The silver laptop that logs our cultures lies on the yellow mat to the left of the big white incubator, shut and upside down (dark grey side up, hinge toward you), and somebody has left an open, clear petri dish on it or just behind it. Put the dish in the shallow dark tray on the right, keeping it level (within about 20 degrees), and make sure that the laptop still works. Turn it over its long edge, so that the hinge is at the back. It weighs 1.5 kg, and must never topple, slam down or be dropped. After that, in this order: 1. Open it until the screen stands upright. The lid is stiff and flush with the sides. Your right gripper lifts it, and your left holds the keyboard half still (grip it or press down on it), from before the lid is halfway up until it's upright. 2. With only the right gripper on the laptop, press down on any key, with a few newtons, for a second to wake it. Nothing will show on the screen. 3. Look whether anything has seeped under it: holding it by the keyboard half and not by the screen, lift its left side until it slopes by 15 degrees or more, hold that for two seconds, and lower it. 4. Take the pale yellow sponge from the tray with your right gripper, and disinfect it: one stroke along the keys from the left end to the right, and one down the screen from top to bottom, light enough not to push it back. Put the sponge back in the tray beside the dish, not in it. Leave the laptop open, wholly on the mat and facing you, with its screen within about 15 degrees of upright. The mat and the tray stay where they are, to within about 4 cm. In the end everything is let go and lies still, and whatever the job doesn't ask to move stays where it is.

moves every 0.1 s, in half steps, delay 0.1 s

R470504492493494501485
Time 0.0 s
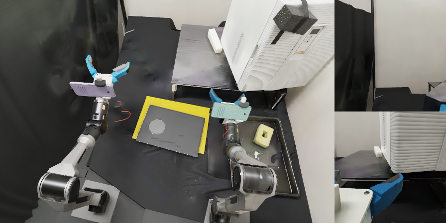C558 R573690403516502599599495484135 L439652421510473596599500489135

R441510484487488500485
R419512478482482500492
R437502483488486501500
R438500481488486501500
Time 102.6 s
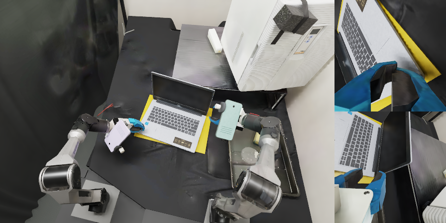C558 R556702379452562562522440577040 L469730374567570525439571464000

R485524477498476468500 L454466598528494489500
R485526477500472464500 L459480593527500491500
R481528475500468460500 L465490581524506492500
R481530475500466460500 L469496572522508495500
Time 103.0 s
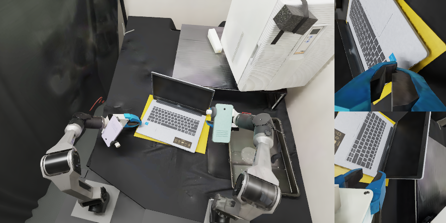C558 R551706376454570555502439579040 L466732383573562528446578468000

R481528475500466460500 L474484558520502501500
R485526477502466461500 L478474549519498503500
R486526478503466462500 L479466543518494504500
R486526480503466462500 L477466542518494504500
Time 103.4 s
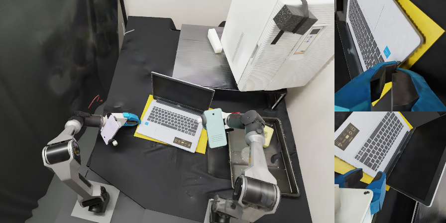C558 R546710373458578546476441577040 L465735386577559525447580472000

R483532485502468463500 L476466544518492504500
R479540488502468465500 L476466544516492503500
R471550504502478474500 L480472537513492504500
R466562519500486482500 L482480527509494504500
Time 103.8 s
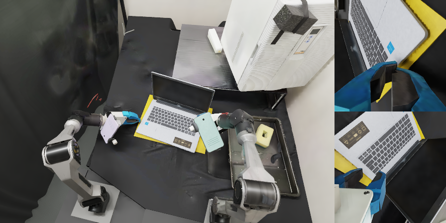C558 R541713372463583542453445569040 L464733388576558528447581475000

R468566524499494488500 L488490516507496504500
R472566524497498492500 L494496508
R476560522499500493500 L496500503
R482552518498500495500
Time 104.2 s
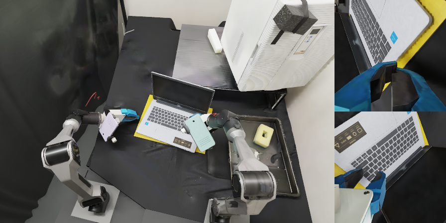C558 R534722376465584541448446566040 L462731391575558531447581477000

R487546514
R492532507
R496530503
R499530497
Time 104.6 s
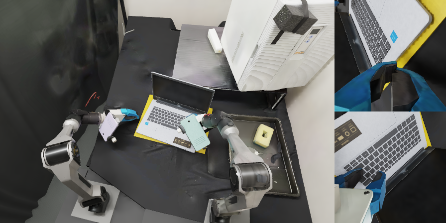C558 R531727379466585541447447566040 L462731391575558532446581477000

R502532496
R501530494
R501530494
R503530495498496495500
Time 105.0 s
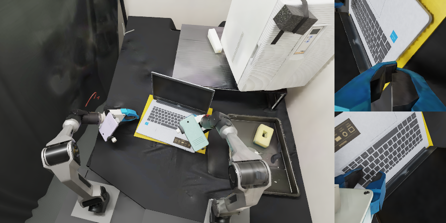C558 R530730379466585541448447567040 L462731391575558532446581477000

R503528495498496495500
R504524493
R504520493
R504518493
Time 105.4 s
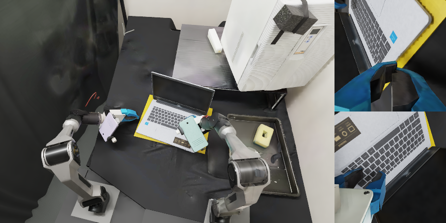C558 R530732379466585541448447566040 L462731391575558532446581477000

R504516493
R504516491
R504516491
R504516491
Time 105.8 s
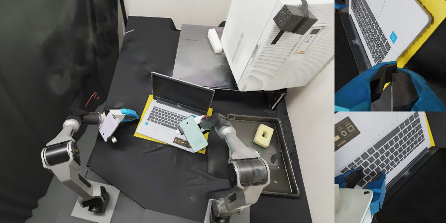C558 R530732380466584542447446566040 L462731391575558532446581477000

R503514490
R503514490
R503514490
R503512490
R503512490
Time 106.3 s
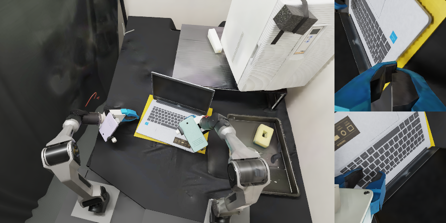C558 R530732380467584542447446566039 L462731391575558532446581477000

R502510492
R502510492
R502510492
R502510492
R502510492
R502510492
R502510492
R502510492
R502510492
R502512492496500500495 L500500500500500500540
R502516492496500500495 L500500500500500500540
R502516492 L500500500500500500533
R501516494 L500500500500500500513
R501516494
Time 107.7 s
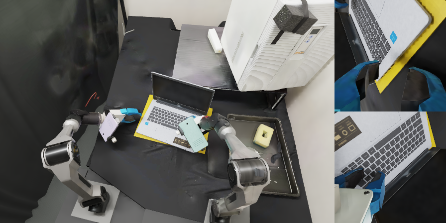C558 R530733380467585542446447565034 L462731391575558532446581477042

R501516494
R501516494
R501516494
R501516494
R501516494
R501516494
R501514494
R501516494
R501516494
R502494496496498500500
R503472499496496500500
R507462486496490503500
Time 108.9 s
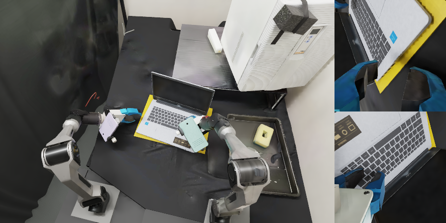C558 R530733380467585541445447565034 L462731391575558532446581477043

R511450474498486504500
R519454458505484507500
R521460444509480509500
R520466436513480511500
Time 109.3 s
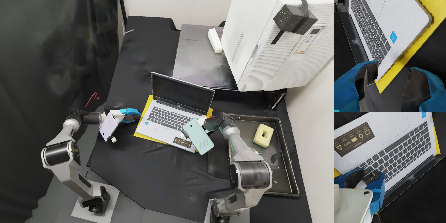C558 R533732372464587534440450563034 L462731391575558532446581477043

R519470434513478509500
R519470434513478509500
R518470435515478510500
R517476437516474512500
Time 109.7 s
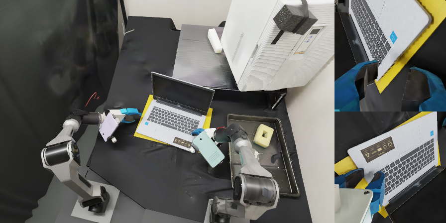C558 R538732359456584531435446554034 L462731391575558532446581477043

R514482440517470515500
R501490467519468516500
R490494493520468519500
R488496512517478515500
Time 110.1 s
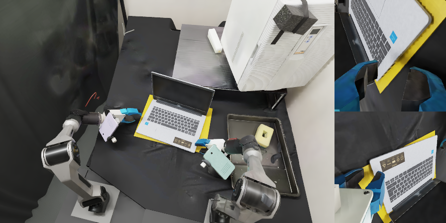C558 R540733348445579526432439540034 L462731391575558532446581477043

R490494520514486512500
R493490519510496507500
R495494515506500505500
R497494516507506508500
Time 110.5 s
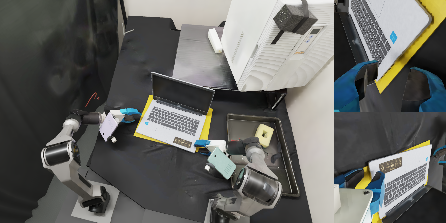C558 R538734348439575525431434530034 L462731391575558532446581477043

R497496516509512513500
R493496514510512516500
R492498516509512513500
R493498514506510510500 L512504493500506500500
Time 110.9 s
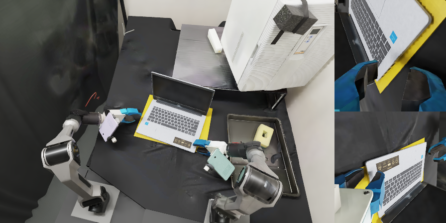C558 R537734349435570530437428530033 L462731391575558532446581477043

R496500513504508506500 L520508487500510500500
R498500513503508504500 L527510482500512500500
R501500512501508503500 L526510484498510499500
R498500513501508503500 L527512482496508498500
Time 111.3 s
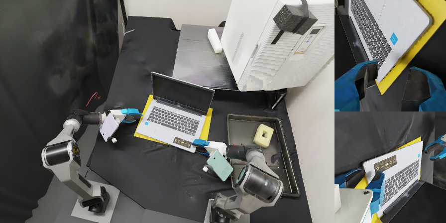C558 R536734350433567533440426529033 L463731391575558531445581480043

R496500513501506503500 L526512484496506498500
R493500514501506503500 L526512484496506498500
R490500515499506502500 L526510488
R488500516 L525510490
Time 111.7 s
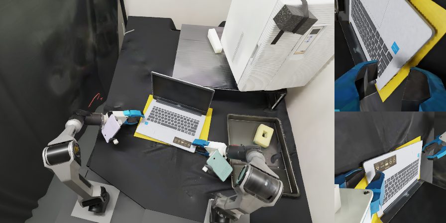C558 R535734350433566534440425529033 L466732388576558528445581480043

R488500514499506502500 L521510493
R489500513499506502500 L521506490
R492500512499506502500 L522504486
R493500510499506502500 L523502485496506498500
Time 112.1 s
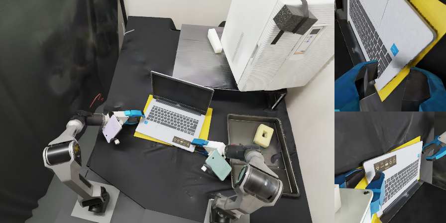C558 R534734351434567534440425529033 L466733390575559530445581480044

R493500510499506502500 L523502485496506498500
R493500510499506502500 L524502483496506498500
R496500509499506502500 L522502482496506498500
R496500509499506502500 L522502482495506497500
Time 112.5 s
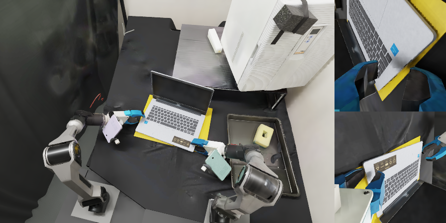C558 R534734351434567534440425529033 L466733390575559531444581480044

R496500509499506502500 L520502483495506496500
R494500508499506502500 L520502483497506496500
R496500509499506502500 L520502483497506496500
R496500509499506502500 L519502485497506496500
R494500508499506502500 L519502485497506496500
R496500509499506502500 L519502485497506496500
R496500509499506502500 L519502485497506496500
R494500508499506502500 L519502485497506496500
R496500509499506502500 L517502484497506496500
R496500509499506502500 L519502485497506496500
R496500509498506504500 L519502485497506496500
R496502507498506504466 L519502485497506496500
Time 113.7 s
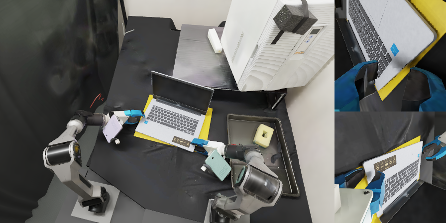C558 R534734351434567534440425529033 L466733390575559531444581480044

R497504505500506504466 L517502484497506496500
R494496508501504507480 L517502484497506496500
R487486509504502511490 L517502484497506496500
R487484509502502510490 L517502484496506498500
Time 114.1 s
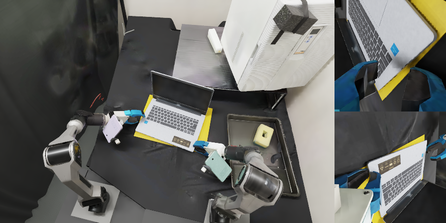C558 R536736350436568535439427530010 L466733390574559531444581480044

R487482509502502510490 L517502484495506497500
R487482509502502510490 L517502484495506496500
R487482509502504510490 L517502484495506496500
R486484511500504509490 L517502484497506496500
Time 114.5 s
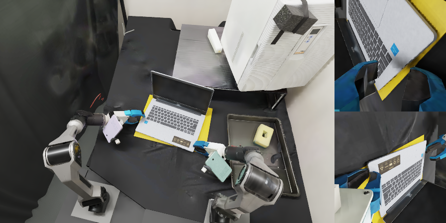C558 R536736350435568535439426530010 L466733390574559531444581480044

R487484509500502509490 L517502484497506496500
R487482509500504509490 L517502484497506496500
R486482511500504509490 L517502484497506496500
R486484511500504509490 L517502484497506496500
R487484509500504509490 L517502484497506496500
R487484509500504509490 L517502484496506498500
R487484509500504509490 L517502484495506496500
R487482509500504509490 L517502484497506496500
R487482509500504509490 L517502484497506496500
R486484511500504509490 L517502484497506496500
R486478511500504509490 L502500487496510498500
R486474511499504511490 L486498493496512498500
R484464510496504512490 L479496497496512498500
R481456511494504513490 L471496499496506498500
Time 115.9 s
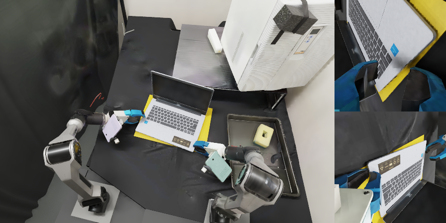C558 R536736350435568535439426530010 L467733390576559528444581482044

R479448510491504513490 L469498500
R477438511493502514490 L468500502
R478432514495502515490 L471502506
R478428514497500514490 L474502507
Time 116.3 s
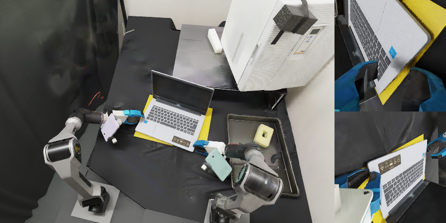C558 R536735350435569531441428536010 L466733389577559524444581482044

R478432514500500513490 L480500508
R480434514501500512490 L488500505502498501500
R480440514505500512490 L494502504
R481444515506498510490 L499502502
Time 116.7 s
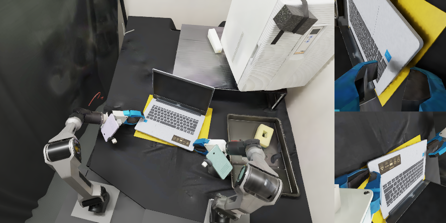C558 R535733350433569528443429541010 L466733388577558524444581482044

R480446517509498509490 L502502501
R480446517509498509490 L502502501
R481448515509498509490 L506502501
R480448517509498509490 L501502503
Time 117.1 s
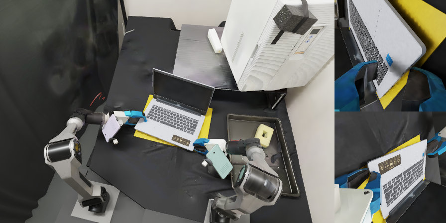C558 R535732349433569527443429542010 L468733387578558524444581482044

R481452515510498507490 L499502502
R484462514511498505491 L496502505
R487472514511498505491 L493500505
R489478513509498504491 L493500505
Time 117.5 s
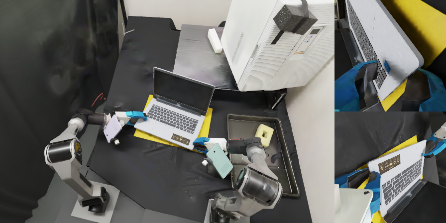C558 R534729350433568528444428541009 L470733387578558524444581483044

R490484511506498505491 L491500505
R490484511506498505491 L490502506
R490484511505498504491 L490500506
R490488506 L491500505
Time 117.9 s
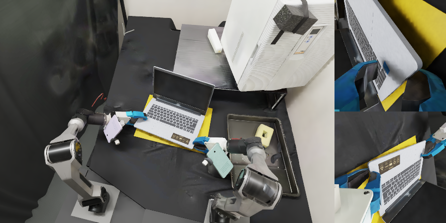C558 R534728351432568529444427539009 L470733387577559524444581483044

R492492503 L492500503
R491496500 L492500503
R492498498 L492500503
R495498497 L492500503
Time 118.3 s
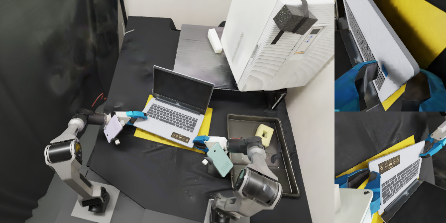C558 R534727351432567529444426538009 L470733387577559525444581482044

R495498497 L492500503
R495498497 L493500501
R495498497 L495500502
R495498497 L495500502
R497498496
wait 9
L497500505496498500492
L496498512491498500492
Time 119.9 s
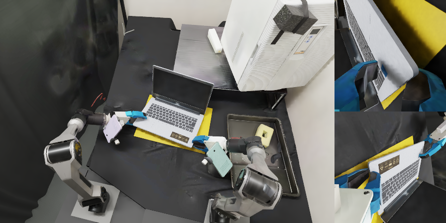C558 R533727351431566529445426538009 L469733387577559525444581481042

L497496516487498500485
L498492521487498498485
L501490521492498498485
L503490517496498498485
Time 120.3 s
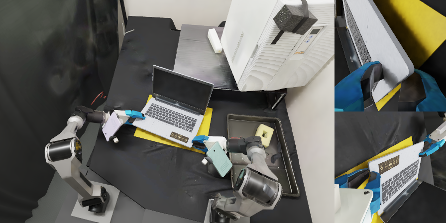C558 R533726351430566529446426539009 L468733387577561521444579476027

R504504500 L503494517498496499485
R503506499 L503496517500498500492
R503506499 L503498517500498500492
R503506499 L504498515500498500492
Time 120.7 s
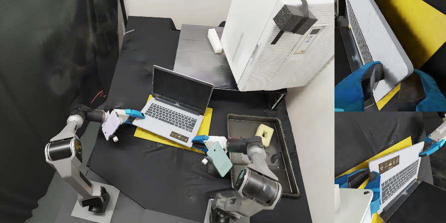C558 R533726351430565529446425539009 L468733388577560520445579474026

R504506500 L504498515
R504506500 L502500514
R504506500 L503500513
R504508500 L503500513
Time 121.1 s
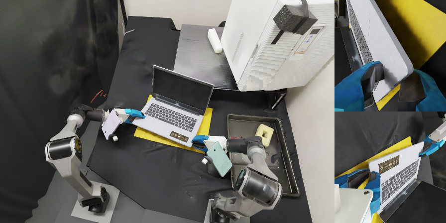C558 R532726351430565529446425539009 L468732388577560519445579474025

R504506500 L503500513
R504506500 L503500513
R504506502 L503500513
R504506502 L503500513
R504506502 L501500512
R505506503 L503500513
R505506503 L503500513
R505506503501502498526 L503500513
R505506503501502498526 L501500512
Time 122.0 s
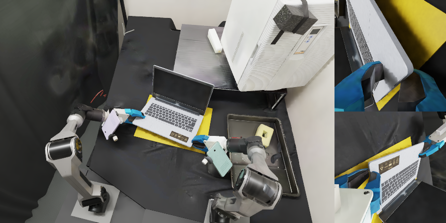C558 R532725351430565529446425537012 L468732388577560519445579474025

R507506504498504499519 L501500512
R520520501492510494500 L501500512
R521520499492510494500 L501500512
R520520501494508495500 L502500510
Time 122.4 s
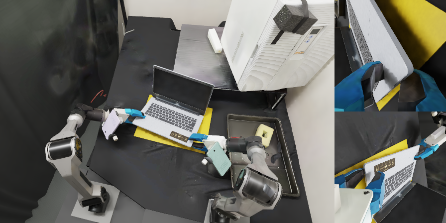C558 R530723352428562529447422534033 L468732388577560519445579474025

R518518500496506494500 L502500510
R523514494498502495500 L502490510506496501490
R529510487 L503480508509496500490
R545504480501504494500 L504468506518498500490
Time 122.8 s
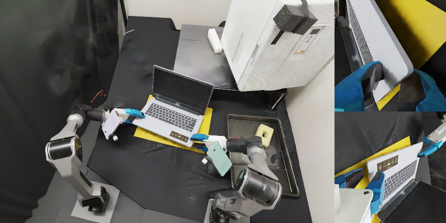C558 R533725352430565531446424537033 L468732388577560519445579474025

R553500473504506491500 L505456507525502499490
R550498471506512492500 L505448507533504501490
R541496471505518494500 L506444505539506502490
R535496475507524490500 L510442503540504504490
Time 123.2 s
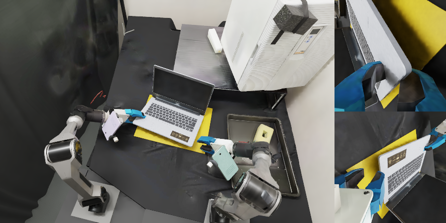C558 R542726349436567536445426540033 L468730388577560523444580480023

R533496478511528487500 L512440499539504506487
R537498483512532484500 L521436493537504502487
R540498486512534481500 L528432489536504500488
R535496493510530485500 L531436486529504501489
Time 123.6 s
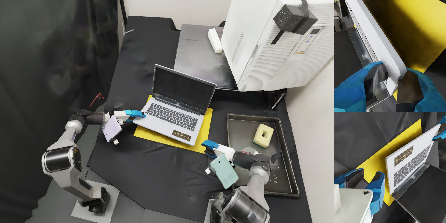C558 R547725345447570548445429543033 L470725387575558531442581491018

R528496498507524490500 L532436485526506502493
R522498500505518494500 L530436484522506500493
R517498502504514495500 L526442484520506496493
R512498504504508497500 L523442485518508495490
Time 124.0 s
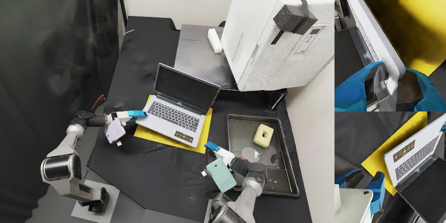C558 R550725343458571556446431547033 L472721386573558536439579497017

R507498504503506499500 L525442486518508495490
R506498505 L525438486518508495490
R506498505 L528438485518510495490
R506496505 L526440484518510495490
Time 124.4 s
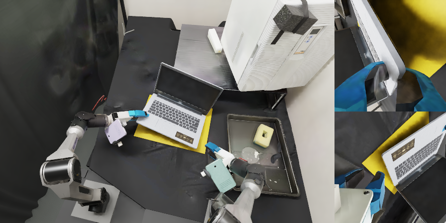C558 R551725343460571557446431548033 L473719386573557538439579498016

R505496504 L526444484517510497490
R501498503 L523448485515510496490
L520452486513510495490
L518456486513510495490
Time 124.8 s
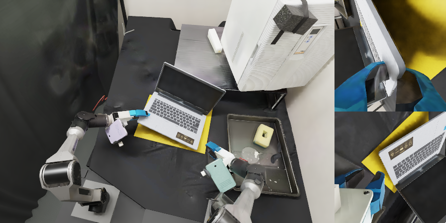C558 R552725344460571559447430548033 L474717385573557538439579499014

L518456486513510495490
L518456486513510495490
L518456486513510495490
L517460488513508495490
